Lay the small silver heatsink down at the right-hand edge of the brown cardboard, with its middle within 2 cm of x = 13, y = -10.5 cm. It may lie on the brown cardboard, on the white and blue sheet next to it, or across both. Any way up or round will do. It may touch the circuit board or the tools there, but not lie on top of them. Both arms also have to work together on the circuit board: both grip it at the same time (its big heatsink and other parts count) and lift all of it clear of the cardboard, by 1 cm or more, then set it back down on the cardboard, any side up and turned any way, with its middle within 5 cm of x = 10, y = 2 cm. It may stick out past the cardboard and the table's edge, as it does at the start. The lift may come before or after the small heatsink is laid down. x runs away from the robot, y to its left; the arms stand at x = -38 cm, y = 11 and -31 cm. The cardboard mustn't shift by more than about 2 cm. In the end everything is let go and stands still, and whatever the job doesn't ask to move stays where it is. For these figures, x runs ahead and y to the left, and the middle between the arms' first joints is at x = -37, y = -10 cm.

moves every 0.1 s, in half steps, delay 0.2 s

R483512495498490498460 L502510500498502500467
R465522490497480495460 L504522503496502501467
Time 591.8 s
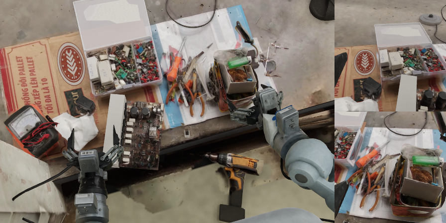C574 R549762344469557576592500538102e646723236 L451757321493526596600496508102e465735157

R444542482494466489460e523468581 L505540505492504501474
R427556477492458486475e519468605 L509552506488506500491e457504513
R417564476491452484487 L509566508486508502500e450506518
R413566475491448484495 L513576508483510503500
R412564479491450484500e473502609 L513582508482510501500
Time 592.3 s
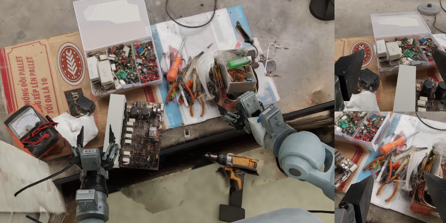C574 R535771339454563562579497561052e648719250 L452765322496532595600497506070e461736159

R412566479491450484500e469480637 L510580510482510501500
R415566477491448484500 L510578510484510501500
R420568480491448482500 L510578510484510501500
R418564482492452485500e426472636 L509572508484510501500
R421562485494452485500 L507562507486508502500
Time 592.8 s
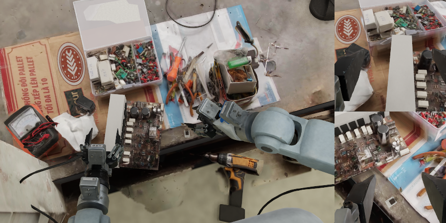C574 R511786331440574531542496591050e640717278 L456784324503546589600498497070e454740166

R441550490494462487500 L507546505489506502500
R460538497496474489500 L506536503494504501500
R483522503499488494500e467480541 L504520501
R495510503e488480524 L500510500
R503504505 L502502500
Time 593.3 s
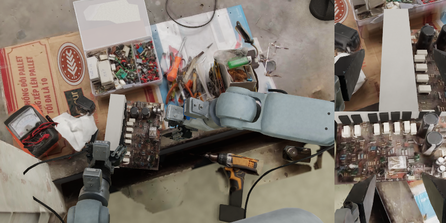C574 R495798327442581506510499600050e624714301 L457796326507554584600499492070e451742171

R503502505
hold
hold
hold
hold
hold
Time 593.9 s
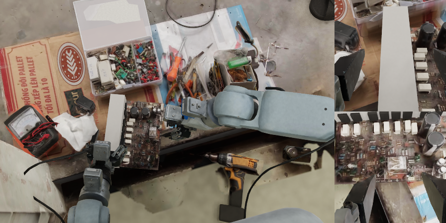C574 R495798327442581506509499600050e621713304 L457796326508554584600499492070e450743172

R492518501499502496500 L499512506496500501500
R486536502499502494500 L500526512494500501500
R474558498499500492500 L501542520490500500500
R476572500498500487500e437506534 L504556523488500500500
R472570499497500491500e439498536 L504550523488500500500
R474558510 L503546519488500500500
R483544505 L502530514494500501500
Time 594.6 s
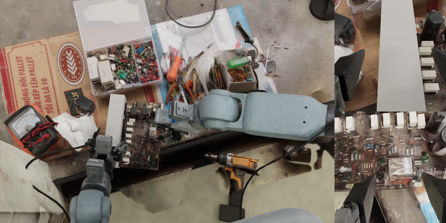C574 R490810327447585505510500600050e613715307 L457805330507560580600499492070e450746178

R487530502 L503522509496500499500
R494516499e483488515 L504512503e492502509
R496508497e489484514 L504504503e491500505
hold
hold
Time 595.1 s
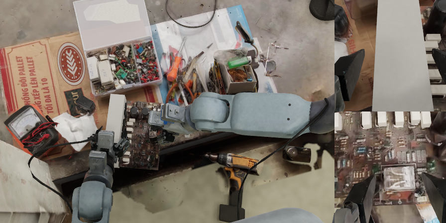C574 R486817328448585505510500600050e606716310 L458811332507564577600499492070e449748183

hold
hold
hold
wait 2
R500500500500500500460 L500500500500500500460
R500500500500500500460 L500500500500500502460
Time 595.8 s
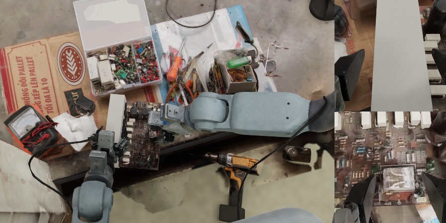C574 R486817328448585506510499600050e605715311 L458811332507564577600499491070e449748183

R500500500500500500462 L500500500500500502460
R500500500500500500472 L500500500500500500460
R500500500500500500472 L500500500500500500460
R500500500500500500472 L500500500500500500460
R500488500 L500490500
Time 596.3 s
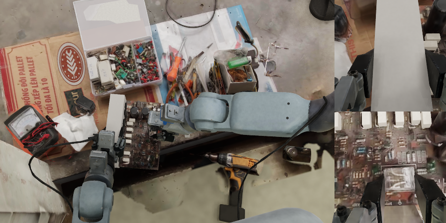C574 R486818328448585506510499600029e605715311 L458811332507564577600499492045e449748183

R500478500 L500480500
R497468506500496500490 L496468501500496500490
R489460514502492502490e490448533 L489458504502490500490
R488466522504486503490e479438541 L487464506504484501490
R490478523504482501490 L489478502504482501490e519504493
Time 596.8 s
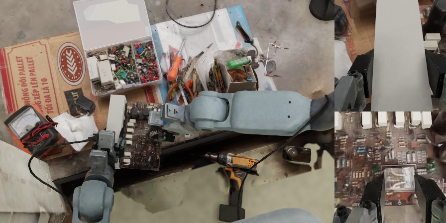C574 R486815328449586504508500600029e605713312 L458809331506565576600499493045e450748183

R491488519500484500490 L490486500502484500490e513502496
R492490513500488500490 L492488501502488502490
R493490515502490500490e478464521 L493488503502488500490
R491490515500488502490e474460524 L492488501502486500490
R491488517500488502490 L491486503502486500490e500500500
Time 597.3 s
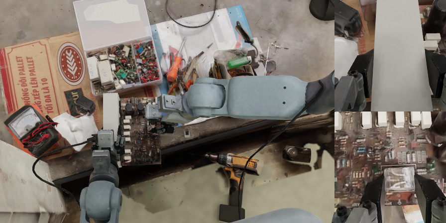C574 R485811331449586498495499600029e601703319 L456806331497565576600499506045e454749182

R492490513502494500490 L493488503502492500490e486498502
R495492507 L495490505
R497494506 L497490506
R497494506 L497490504
R497494506 L497492504
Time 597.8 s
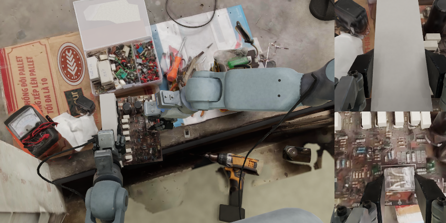C574 R484811333449586495489499599029e597699322 L455805331492565576599498512045e455749182

R497494506 L497492504
R497496504 L497494504
R499496504 L499494504
L500496502
hold
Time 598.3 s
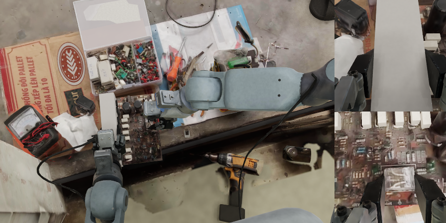C574 R484810333449586495489499599029e597698322 L455805331491565576599499513045e455749182

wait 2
R500508500 L500508500
R500518500 L500516500
R500526498 L500526498
R502528498 L502526498e477496506
R502524498e485498504 L502524498e473494505
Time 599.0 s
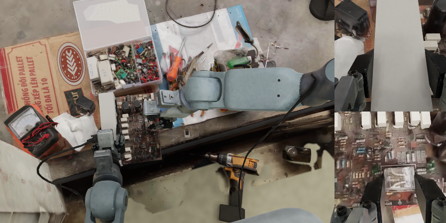C574 R483811333448585496489498599029e597699322 L455805332491564577599499513045e455749182

R502520498e487494506 L502518498
R504518499 L504518499
R504518499 L504518501
R504520499 L504520499
R505516497 L503516496e483496503
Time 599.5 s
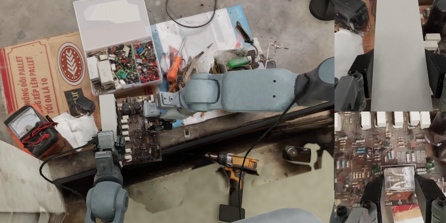C574 R483815334448585496489498599029e594699322 L455809332491564577599499513045e452749183

R503512496 L503510496e483496503
R503508496 L502506498
R505508497 L504506499
R505506497 L504506499
R505506497 L502506498
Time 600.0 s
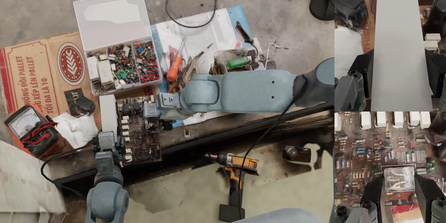C574 R483817333448585496489498599029e594700322 L455811332491564576599499513045e450748183

R502504498 L502504498
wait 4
R500502498498500500514 L500502498500500500521
R500502498498500500513 L500502498500500500521
R500502498500500500512 L500502498500500500519
R499500494 L500502498500500500508
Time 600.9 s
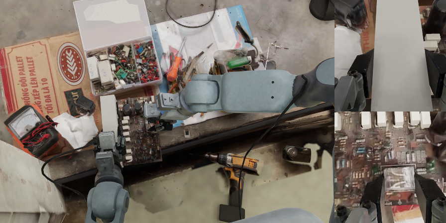C574 R483817334448586496489499599034e594700322 L455811332491564577599499513051e450748184

R499500492
R499500494
R501500496
hold
R504480499 L501484496504500501500
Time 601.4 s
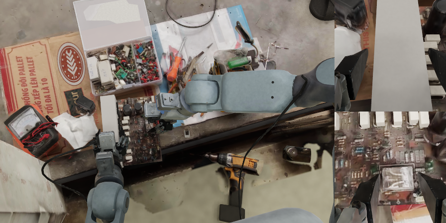C574 R483817334448586496489498599041e594700322 L455811332491564577599499513063e450748183

R506460499 L501464494508500501500
R517442505502486498500 L498430486514498502500
R525436506504474499500 L493404481520498503500
R537460510511454494500 L492394474522496504500
R542486505514436490500 L487394469522492504500
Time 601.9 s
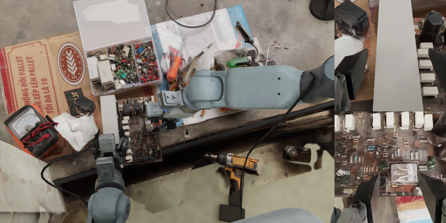C574 R486810332450586492483499598041e596695323 L456802329490558581599499513063e450746178

R543502507514430488500 L490418474518494503500
R548506516514432488500 L491440480514496502500e493476468
R550508517514430488500 L491470490506498501500
R548508514516430489500 L494488497
R546506514516430491500 L494496501
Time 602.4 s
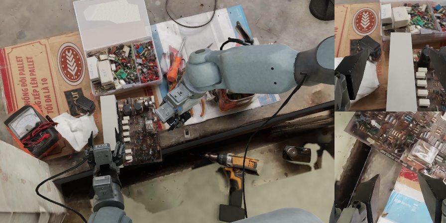C574 R497808331466591475430493572041e589683327 L454783324486545588599499517063e449739167

R547506510514430490500e469488503 L496496501
R547506512514434488500e473494502 L498498502
R539504507512436490500 L498498502
R528502503509448493500 L498498502
R523502506509462495500
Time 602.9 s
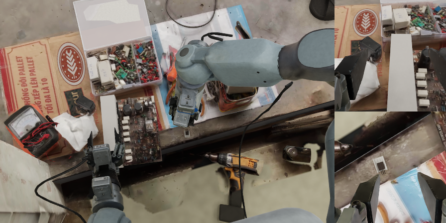C574 R510810332492596474401496515041e580679329 L454782323486545588599499517063e449739167

R510500504504480499500
R500498500500494500500e504506499
R497496504e506508499
R495498503
R497498504
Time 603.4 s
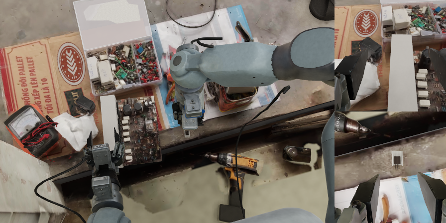C574 R514811332501597477400499492041e577677329 L453782323485545588599499517063e448739167

R497498504
R497498504
R497498504
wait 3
R501516496
R501530492
R503552482500502498500
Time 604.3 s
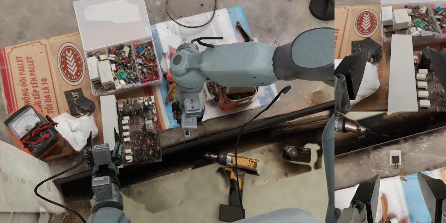C574 R514811333500597477400499492041e577678329 L453782324485545588599499517063e448739167

R506564479500504498500
R505560481e504556490
R504546487e508552491
R497530491
R499522494
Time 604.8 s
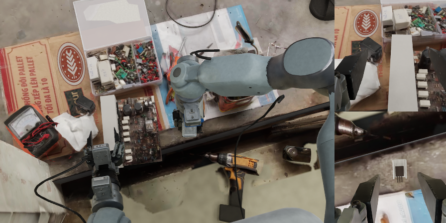C574 R515823330501597477400499493041e576686328 L453782324485545588599499517063e448739167

R497512495
R497506495
hold
hold
R499502496
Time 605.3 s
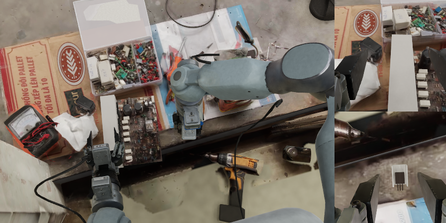C574 R515826329501597477400499494041e576691327 L453782324485545588599499517063e448739167

R499502496
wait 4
R500500498500500500460
R500500500500500500460
R500500500500500500471
R500500500500500500486
R500500500500500500486
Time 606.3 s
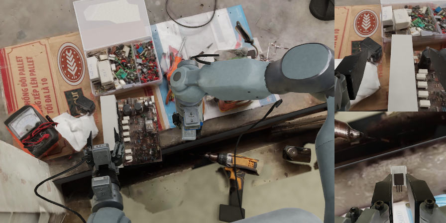C574 R514827329501597477400499494015e576690327 L453782324485545588599499517063e448739167

R500500500500500500486
R500482500500510500490
R500466500500522500490
R489450514500542502490
R478444525500556502490
R465460541502564500490
R455478547502568500490e519524493
